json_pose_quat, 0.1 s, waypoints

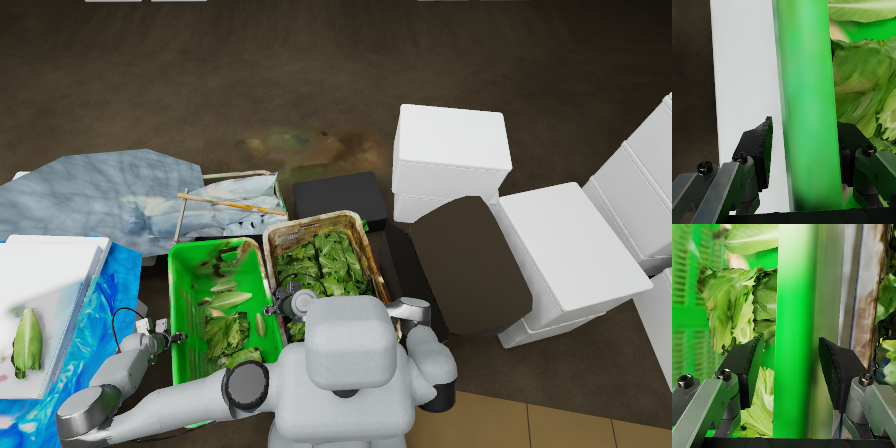R 350 257 338, 17 51 -84, 24 -85 -47, 42. L 270 587 309, 33 -10 -94, 21 -96 18, 34. Camera -145 38 1762, 53 -4 -85, -4 -100 2
{"right": {"position": [0.350, 0.257, 0.338], "rotation": [0.256, -0.955, -0.094, -0.116], "gripper": 0.042}, "left": {"position": [0.270, 0.587, 0.309], "rotation": [0.071, 0.977, 0.121, 0.163], "gripper": 0.034}}

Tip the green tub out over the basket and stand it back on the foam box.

{"right": {"position": [0.351, 0.257, 0.338], "rotation": [0.256, -0.955, -0.097, -0.116]}, "left": {"position": [0.270, 0.586, 0.309], "rotation": [0.072, 0.977, 0.120, 0.162]}}
